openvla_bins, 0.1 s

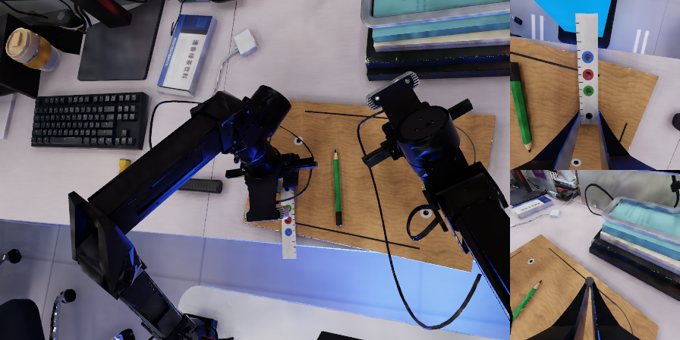R 230 -94 740, -7 -57 82, 83 -49 -27, 4. L 57 32 870, 42 46 78, -90 12 41, 26. Camera 830, -42 -23 -88

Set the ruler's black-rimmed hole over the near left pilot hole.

128 128 128 128 128 128 0 129 128 127 128 129 128 135
